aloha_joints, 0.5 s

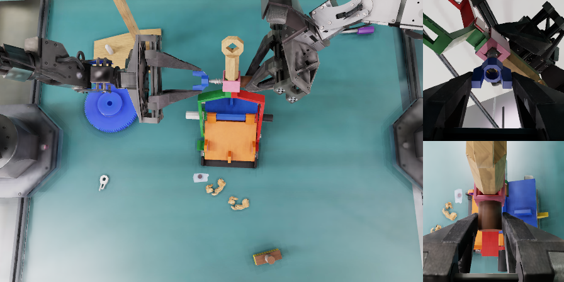R joints -24 -4 30 51 39 -48, 88 -48 194, -21 71 -67, 94 -4 -33, 20. L joints 27 6 57 34 -66 -165, 90 50 191, -4 -100 0, 88 -4 48, 32. Camera -156 -7 792, 22 4 -97, 0 -100 -5
[0.472, 0.109, 0.996, 0.599, -1.149, -2.886, 0.43, -0.427, -0.070, 0.522, 0.882, 0.683, -0.844, 0.27]

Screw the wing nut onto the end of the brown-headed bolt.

[0.447, 0.136, 0.957, 0.578, -1.133, -2.882, 0.00, -0.427, -0.070, 0.522, 0.882, 0.683, -0.844, 0.00]
